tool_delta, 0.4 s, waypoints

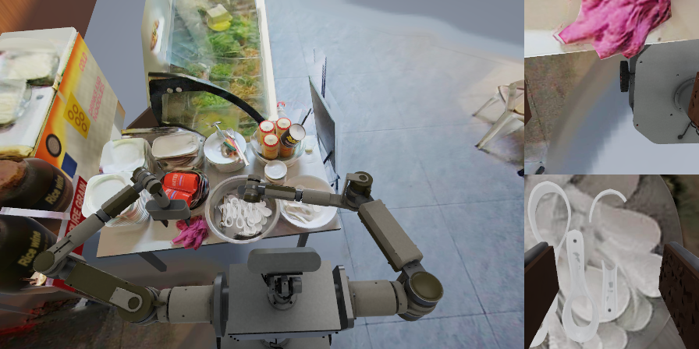R -50 1248 632, -2 98 21, 100 0 8, 51. L -376 1157 475, 0 100 -3, 100 0 2, 84. Camera 1385, -1 85 52, 100 2 0

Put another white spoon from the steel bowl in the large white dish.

R473500511501501501476 L500500500500500500499
